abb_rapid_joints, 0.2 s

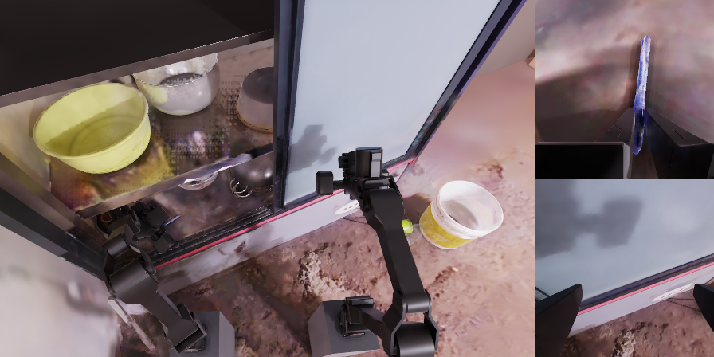R joints -1 69 73 -44 -1 1, 349 -230 276, 76 1 -66, 0 -100 -1, 86. L joints 32 105 59 -22 25 81, 364 370 20, 50 -18 -85, -73 -61 -30, 7. Camera -98 18 932, 57 -4 -82, -8 -100 -1
T_ROB_R: MoveAbsJ [-0.6,69.2,72.7,-44.4,-0.6,0.5], vmax, fine, tool0;
T_ROB_R: g_MoveTo 86.0;
T_ROB_L: MoveAbsJ [31.6,105.4,58.6,-21.9,24.6,81.4], vmax, fine, tool0;
T_ROB_L: g_MoveTo 6.7;

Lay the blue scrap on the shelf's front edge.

T_ROB_L: MoveAbsJ [31.5,103.0,55.1,-18.4,24.4,80.4], vmax, fine, tool0;
T_ROB_L: g_MoveTo 0.9;
